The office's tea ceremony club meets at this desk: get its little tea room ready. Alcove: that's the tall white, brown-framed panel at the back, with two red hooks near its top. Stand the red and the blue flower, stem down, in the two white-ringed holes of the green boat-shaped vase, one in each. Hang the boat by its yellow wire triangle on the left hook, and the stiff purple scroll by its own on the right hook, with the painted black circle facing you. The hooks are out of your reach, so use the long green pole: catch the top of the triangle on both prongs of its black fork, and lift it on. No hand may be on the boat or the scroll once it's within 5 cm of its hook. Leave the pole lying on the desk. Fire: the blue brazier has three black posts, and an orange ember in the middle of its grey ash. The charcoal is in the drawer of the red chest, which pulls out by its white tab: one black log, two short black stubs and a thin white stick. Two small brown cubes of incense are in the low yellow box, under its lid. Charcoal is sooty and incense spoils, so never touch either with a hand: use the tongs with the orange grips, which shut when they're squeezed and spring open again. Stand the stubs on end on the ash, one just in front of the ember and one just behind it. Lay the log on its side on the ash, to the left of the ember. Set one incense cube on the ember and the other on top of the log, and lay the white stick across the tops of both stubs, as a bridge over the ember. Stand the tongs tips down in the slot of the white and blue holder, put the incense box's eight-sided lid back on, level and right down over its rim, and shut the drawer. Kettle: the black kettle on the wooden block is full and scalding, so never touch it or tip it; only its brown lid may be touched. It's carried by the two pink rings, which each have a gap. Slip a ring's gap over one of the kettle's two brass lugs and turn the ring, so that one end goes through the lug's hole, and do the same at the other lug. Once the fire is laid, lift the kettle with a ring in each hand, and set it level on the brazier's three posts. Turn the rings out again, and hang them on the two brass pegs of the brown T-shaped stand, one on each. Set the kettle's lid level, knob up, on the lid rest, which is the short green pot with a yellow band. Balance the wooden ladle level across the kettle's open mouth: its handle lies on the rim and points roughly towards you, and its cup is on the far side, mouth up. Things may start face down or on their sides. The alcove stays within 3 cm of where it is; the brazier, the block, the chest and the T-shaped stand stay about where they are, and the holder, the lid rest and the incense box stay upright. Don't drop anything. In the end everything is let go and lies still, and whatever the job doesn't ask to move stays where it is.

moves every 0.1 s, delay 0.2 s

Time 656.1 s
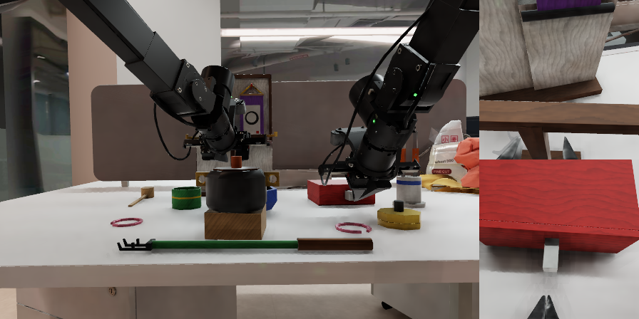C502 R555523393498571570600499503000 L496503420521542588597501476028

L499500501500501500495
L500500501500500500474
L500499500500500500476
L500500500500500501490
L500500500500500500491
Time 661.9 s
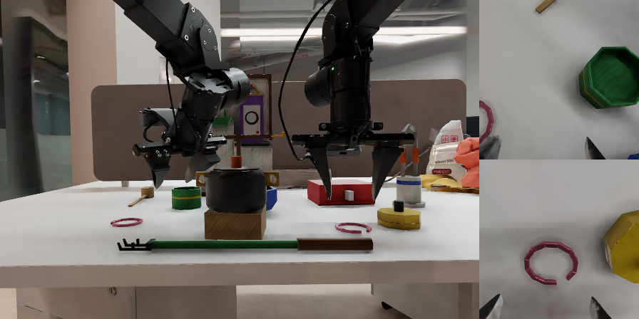C502 R541517359497600491599501484060 L468513382460577549571493570059

R500502497 L484508480492487497500
R500501498 L491505487495492499500
L492505489496494499500
L492504489496494499500
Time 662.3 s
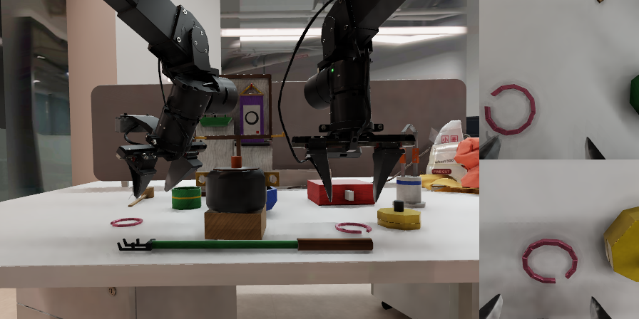C502 R541517358498599489599500484060 L461515376456583535557496582059

L491504488496494499500
L492503489496494499500
L493502490496495499500
L493501490496495499500
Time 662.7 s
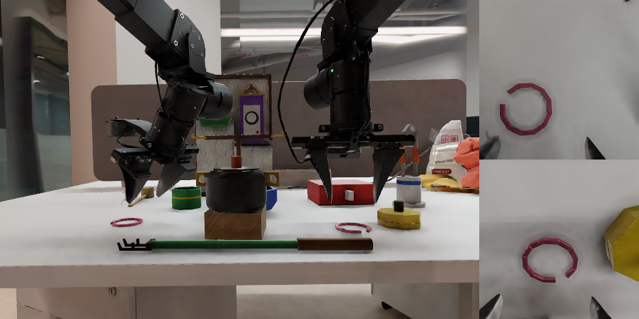C502 R541518358498599489599500484060 L459517373455585529551498586059

L493502491496495499500
L494501492497496500500
L497500494
L498500495
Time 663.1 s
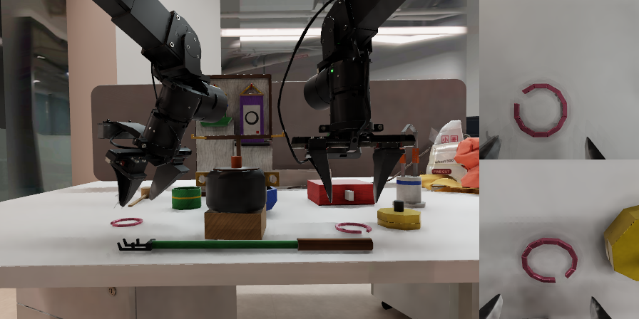C502 R541518358498599489599500484060 L457518371455586523546499589059

L498500496
L499500496
L499500496
L499500497
L500500498
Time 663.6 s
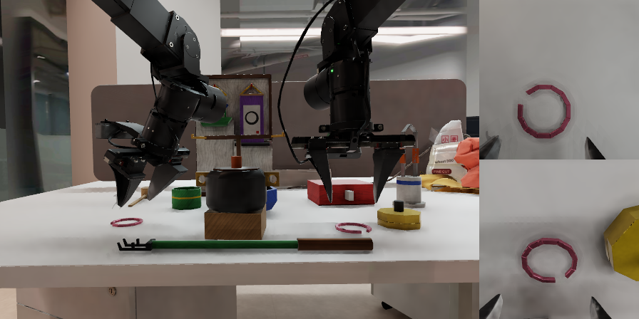C502 R541518358498599489599500484060 L456518370455586522545500590059

hold
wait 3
R500508500 L497507502
R500514499 L494513503
R500517499 L493514505
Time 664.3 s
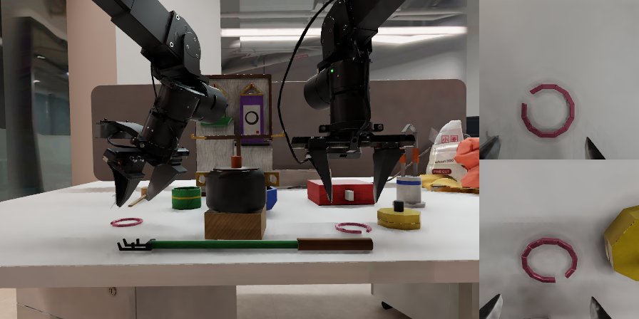C502 R541518358498599489599500484060 L456518369455586522544501590059

R499514500 L493512505
R499511501 L494510505
R499507501 L496508503
R499507500 L497507503
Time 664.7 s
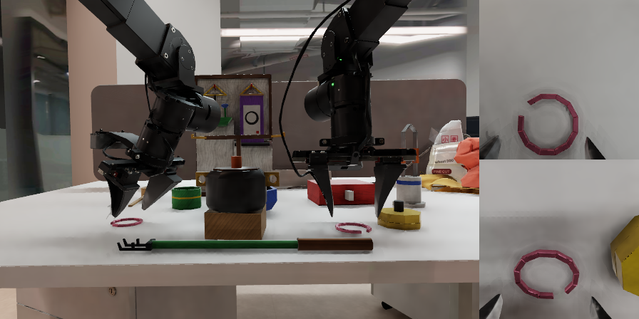C502 R541523357498599488599500484060 L454522370455587521544501590059

R499508499 L496508503
R499509499 L496508503
R499508500 L495508503
R499505500 L497506502
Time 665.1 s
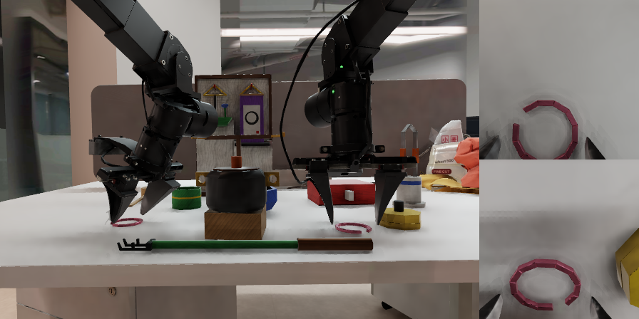C502 R541526357498599489599500484060 L453525371455587522544501590059

R499502500 L498504501
L499502501
hold
hold
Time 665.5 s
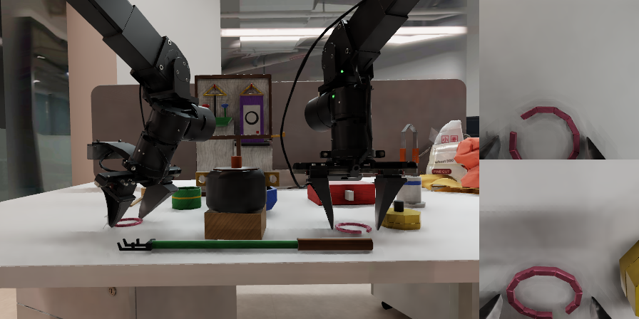C502 R541527357498599489599500484060 L452526372455587521544501590059

hold
hold
hold
hold
hold
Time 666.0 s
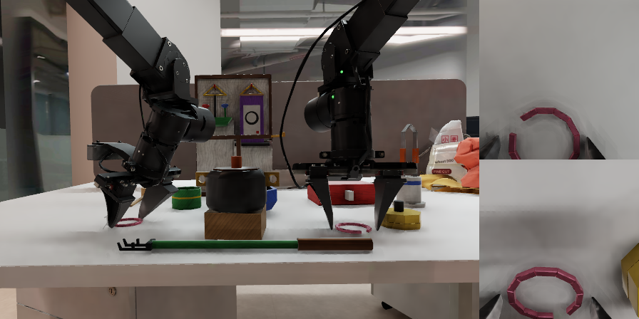C502 R541527357498599489599500484060 L452526372455587521544501590059

R499500500500500501460 L500500501500500500460
R499500500500500501460 L500500500500500500460
R499500500500500501460 L499500500500500500460
R500500500500500500460 L500500500500500500460
R500500500500500500460 L500500500500500500460
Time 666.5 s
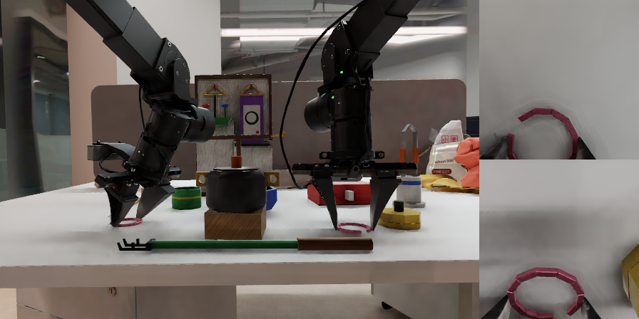C502 R541528357498599489599500484048 L452526372455587521544501590048

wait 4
R500487500 L500487499500500499490
R500474500501500501490 L501474498
R495471500506496507490 L506473497502504491490
R491476499510493512490 L512478495504507484490
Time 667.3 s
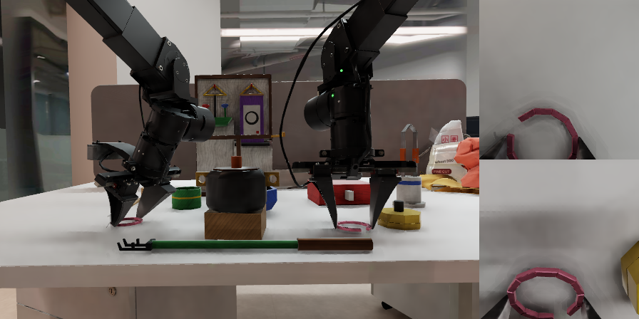C502 R541526357498599489599500484048 L452525372455587521544501590048

R487482500513491514490 L517485497505508480490
R486484503514490515490 L518487498506508480490
R486483504515490515490 L518487498506508479490
R486483504515490515490 L519485499506509479490
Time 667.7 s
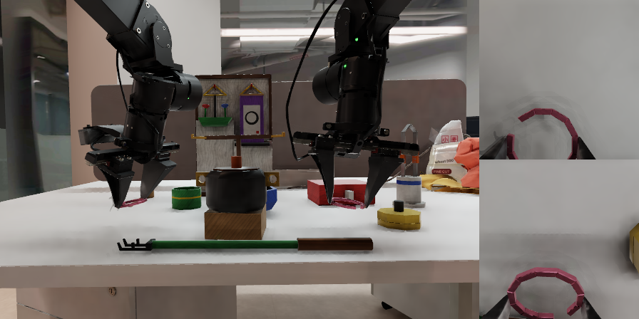C502 R537518355485599499599515492048 L455518369474593526550490586048

R486483504515490515490 L519484499506509479490
R485483504515490516490 L519484498506509479490
R485483504516490516490 L519485498507509479490
R485483504516490515490 L520484499507509478490
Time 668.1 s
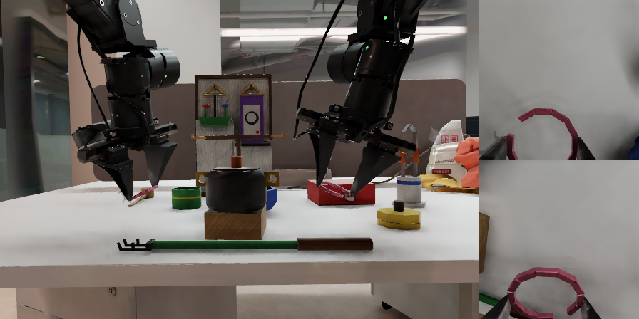C502 R533513355466593513594533508048 L461514367501595533552472580048

R485483504516490515490 L520483499507509478490
R485483504516490516490 L520482498507509478490
R485483503516490516490 L519482498507509479490
R485482503516490516490 L520481498507509479490
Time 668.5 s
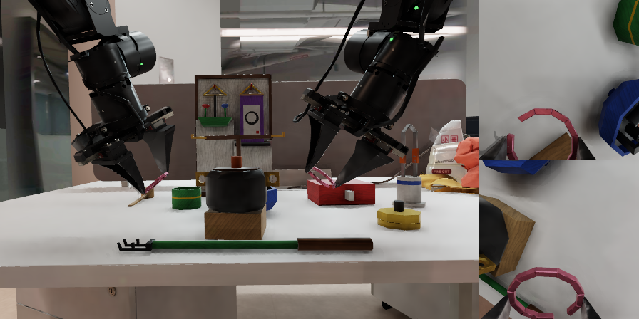C502 R528508354448582523585547525048 L467510365529588536550454573048

R485482503516489516490 L520480498507509478490
R485482503516489516490 L519480497507509478490
R487483502515491514490 L519480497507509479490
R488483502514492513490 L519480497507508479490
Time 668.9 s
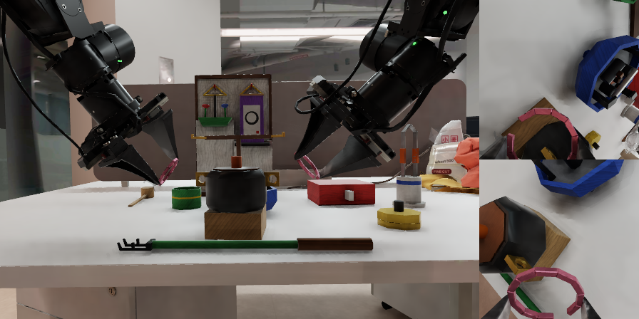C502 R523504354430566529571557542048 L472506363554576537542438566048

R489484502513492512490 L518479497507508479490
R489486502512492512490 L517479497507508480490
R490487501512492511490 L516479497506508481490
R491489501511493511490 L515480497506508481490
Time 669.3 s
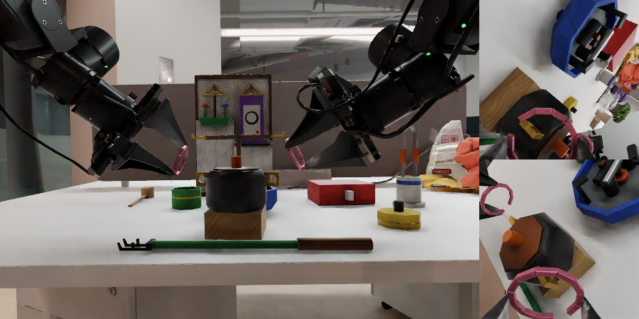C502 R519500354419550530557559557048 L478502361573558535531426559048

R491489500510494511490 L515481496506508482490
R491490500510494511490 L515483496505507482490
R492490500511493510490 L512489497505506485490
R492490500511493510490 L510495497505506487490
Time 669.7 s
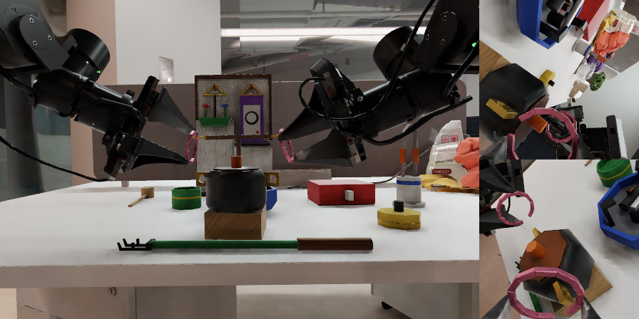C502 R516498354411535529545558568048 L482497359586540532518417553048

R492490500511493511490 L507503498503504492490
R492491500510494511490 L504506499503503495490
R494492500507495507490 L502503500502502497490
R495496500507496506490 L502499499502502498490
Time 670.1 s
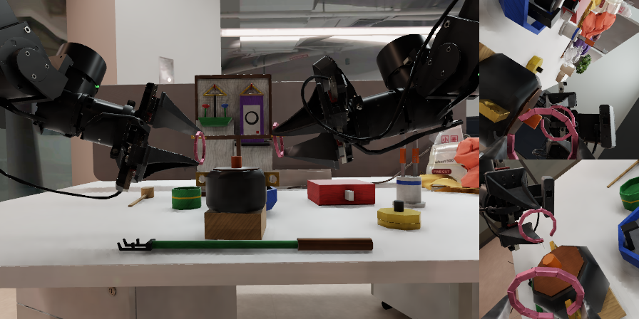C502 R513496354405521525532555577048 L485499359592528529510414550048

R495502499507496506490 L502495499502502498490
R496503499506497505490 L502495499502502498490
R498501500504498503490 L502496499
R499502501503499502490 L502496499
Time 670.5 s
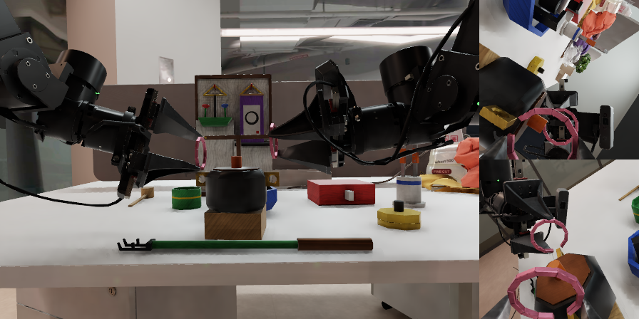C502 R511497353403512522525552582048 L485500359592527529510414550048

R499505500 L501497499
R499506500
R499503501
hold
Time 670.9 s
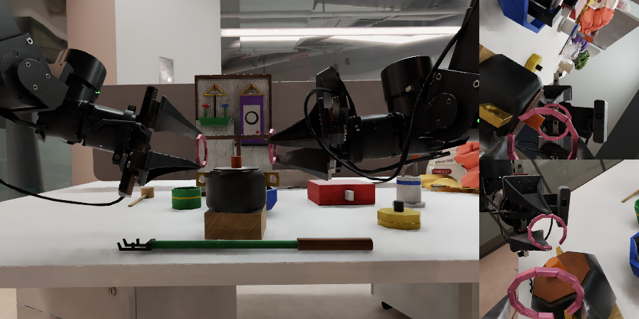C502 R511499353403510521523551583048 L485499358593526528509413549048

hold
hold
hold
R500499500 L500501500
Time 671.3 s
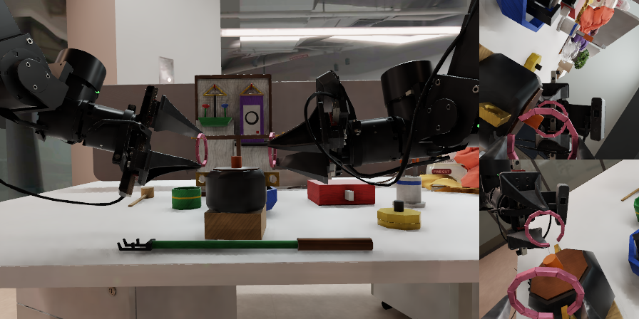C502 R511500354403510521523551583048 L485499358593525527509413549048

R500500500
R500501500
R500502500 L500502500
R500503500 L500503500
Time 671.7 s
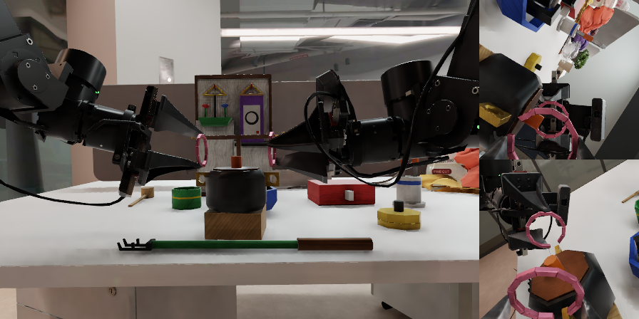C502 R511499354403509521523550584048 L485499358593525528509413549048

R500504499 L499505499499500501490
R500505500 L500505500
R500506499 L500507500
R500507499 L500507500
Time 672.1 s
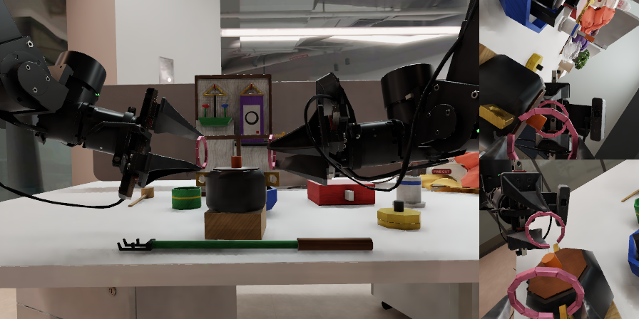C502 R511501354403509521523550584048 L485500358593526527509413549048

R500506500 L500506500
R500506500 L500506501
R500506499 L500506501
R500504499 L500503500
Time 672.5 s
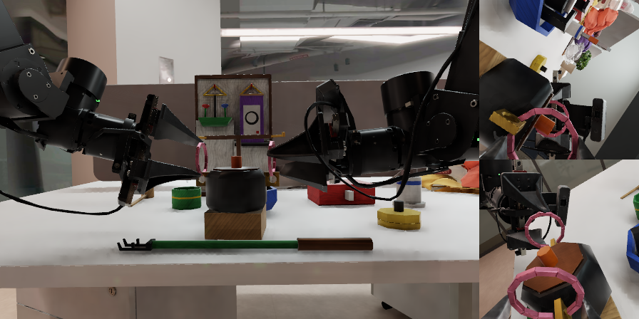C502 R511503354403509521523550584048 L485502358593526527510414550048

L500501500
R500501500504500499490 L499500501497500501490
R500501500508500497490 L499500501493500502490
R500501500511501497490 L500501500490500502490
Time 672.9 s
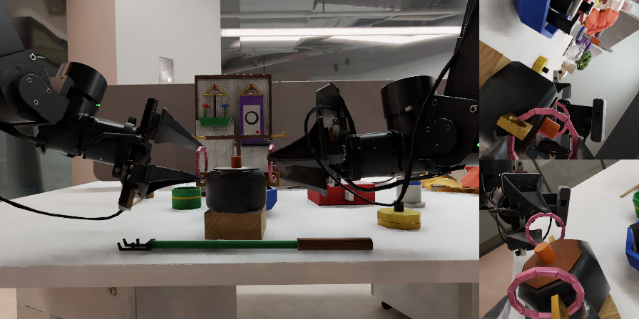C502 R511504354403509521523549584048 L485504358593526527510414550048

R500501501511501497490 L500500499489500502490
R501499501512501497490 L500499499489500502490
R501498501512501497490 L500498499488500502490
R501499501513501497490 L500499498488500502490
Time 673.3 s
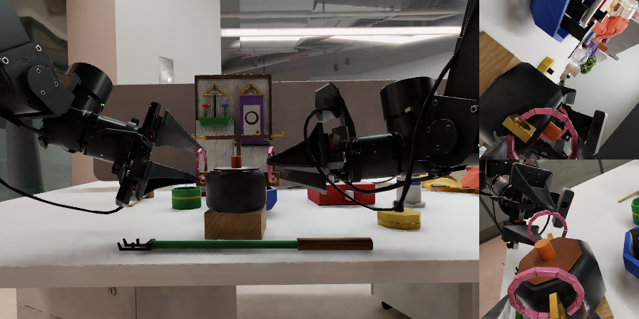C502 R511505353403510522524539589048 L485504359592532524512421560048

R501499501513501496490 L499499498487500502490
R501499501514501496490 L499499498486500502490
R500499501515501496490 L500499498485500502490
R500500501515501496490 L500501497484500502490
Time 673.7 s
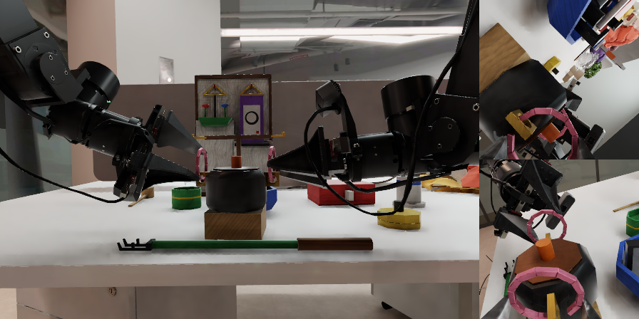C502 R511504354403511524525523594048 L485504358591537519514431571048

R501498501516501496490 L500503496483500502490
R501498501516501496490 L500503496483500503490
R501498502516501496490 L499502496483501503490
R501498502516501496490 L499502496483501503490
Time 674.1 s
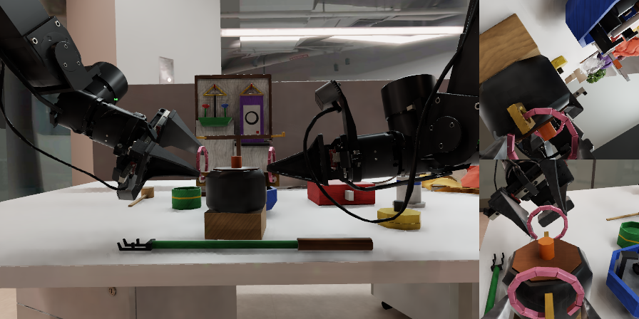C502 R511505354404511525526505596048 L485503359590543512515445582048

R501498501516501496490 L500502495483500502490
R500498501516501496490 L500501495483500502490
R500498501516500496490 L500500496483500502490
R500498501511500498490 L499501495488501502490
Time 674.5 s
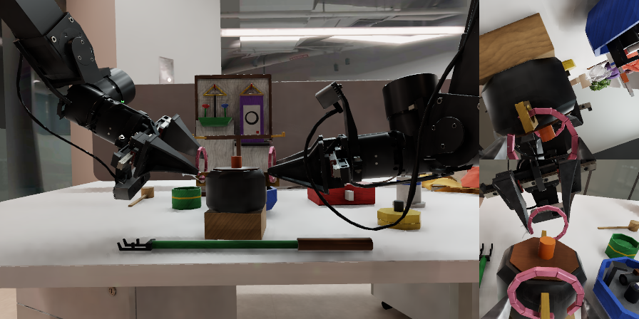C502 R511505354405511528526486595048 L485504359588547504517462591048

R501499501505501499490 L499501495493501501490
L500500496497500500490
L500499497
L500499498
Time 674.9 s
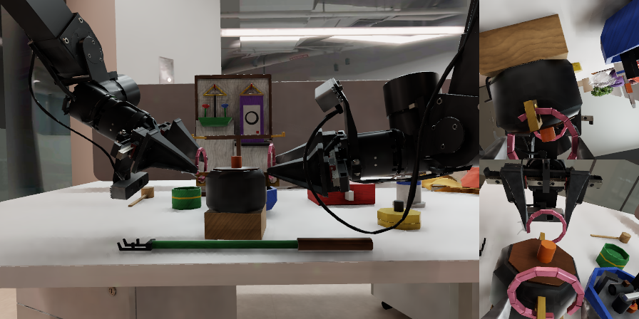C502 R511504354405510528525474593048 L485504358587549498517473595048

L500499498
L500499498
hold
hold
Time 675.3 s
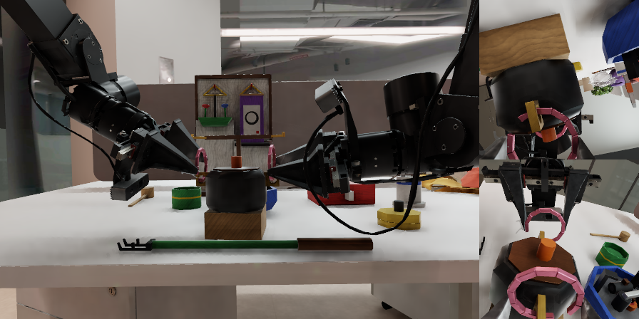C502 R511504354405510529526474593048 L485504358587549498517474595048

hold
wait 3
R500497500 L500498500
R500495500 L500495500501501501490
R500492500 L500493500
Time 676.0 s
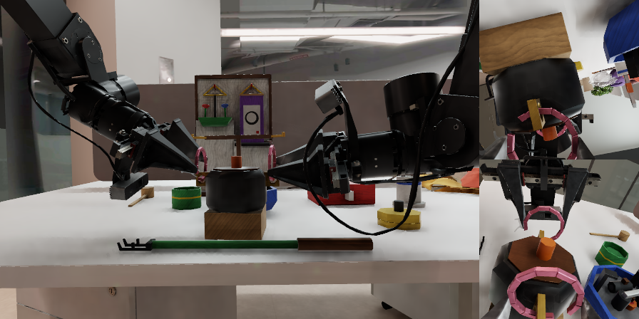C502 R511504354405511529526474593048 L485504358587549497517474595048

R500491500 L500492500
R500485500 L500487500
R500482501 L500481501
R500480501 L500478501
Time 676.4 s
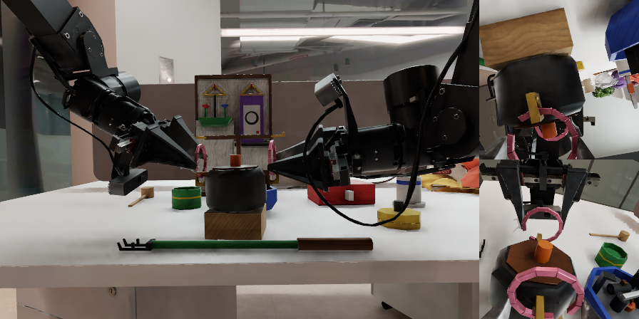C502 R511502354405511529526475593048 L485502357586550496518476595048

R500480501 L500479501502500500490
R500480504 L500480504
R500480508 L500479507
R501486516502500500490 L501486514501499499490
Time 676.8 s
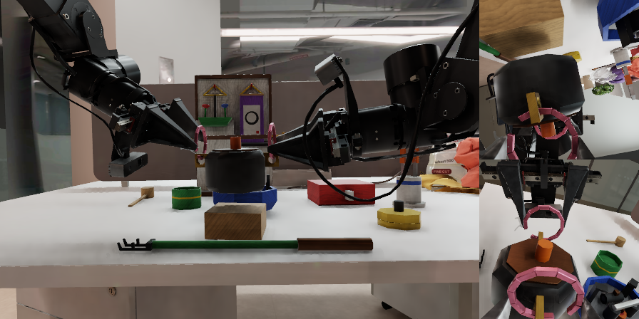C502 R511496354405511529526475593048 L485495358586551497518474595048

R501492522 L502494520500498499490
R502496528501501500490 L503500528499497499490
R502498531 L503499533500497499490
R502497535501501500490 L503498536500497498490
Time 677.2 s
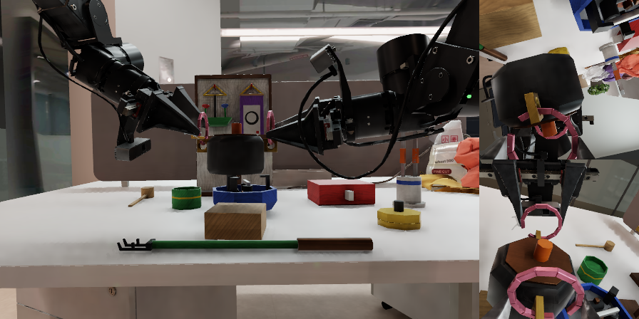C502 R512492361406511531527474593048 L486491364586551500517473595048

R502497535 L503498535500497498490
R502498523 L502499522
R501498519500500501490 L502499519499498499490
R501497520 L501498521
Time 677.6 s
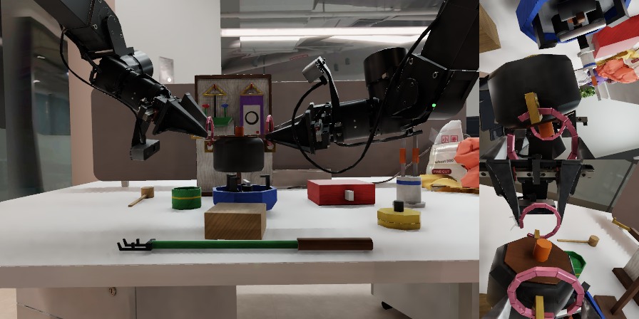C502 R513492374406512533529474592048 L487491377586551504512472595048

R501496520 L501499521500498499490
R501496512 L501500512
R500497510501500501490 L501499510
R500497510 L501498511
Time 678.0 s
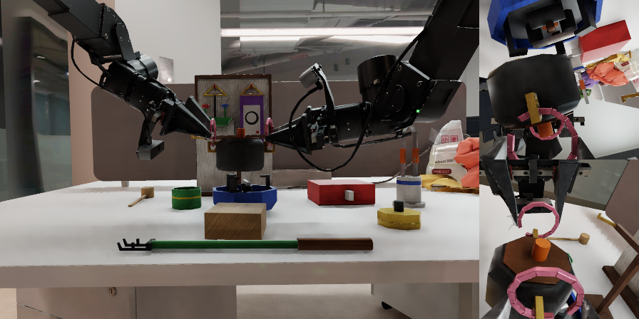C502 R513492382407512534530474592048 L487491384586551506510473596048

R501496511 L500499511500499499490
R501495510 L500499509
R500496508 L501498509
R500497505 L501499506
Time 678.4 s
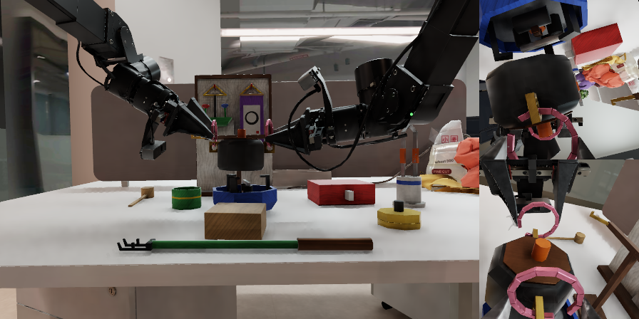C502 R514492385407511535531474592048 L488491388586551506509473596048

R500497506 L500500505
R500496507 L500499507500499499490
R500495505 L500499506
R500496502 L501499503
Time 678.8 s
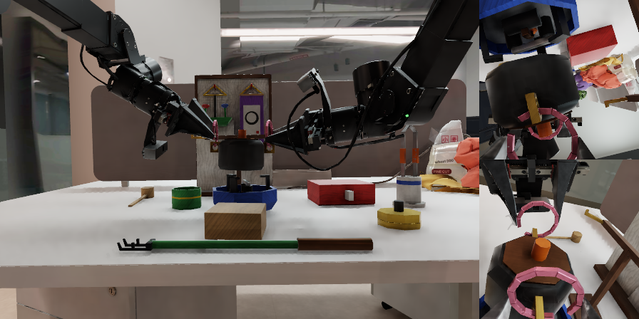C502 R514492388407511535531474591048 L488491390586551507508473596048

R500496501 L500499502
R500496501 L500499502
R500496500
R500496500
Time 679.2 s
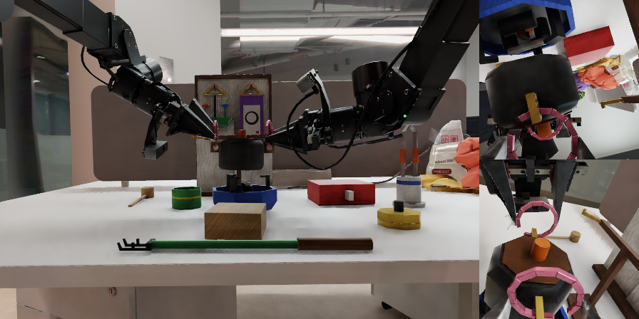C502 R514492389407512535531475591048 L488491391586551507508474596048

R500497500
R500497501
hold
L501498500
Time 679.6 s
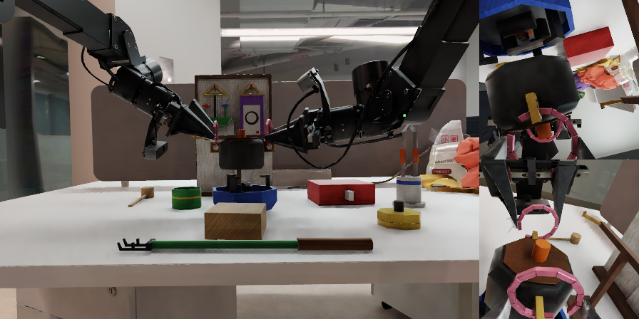C502 R514491389407511534531474592048 L488491391586551508507473596048

hold
hold
hold
R500502500 L501501500
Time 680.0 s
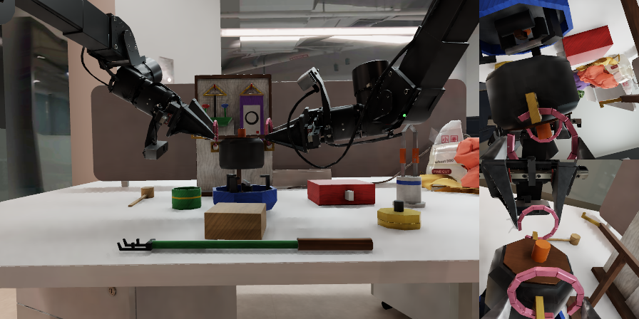C502 R514491389407511534531474592048 L488491391586551508507473596048

R501504500 L501503500
R501505500 L501505499
R501505500 L501506499
R501506500 L501503499
R501506500 L501501500
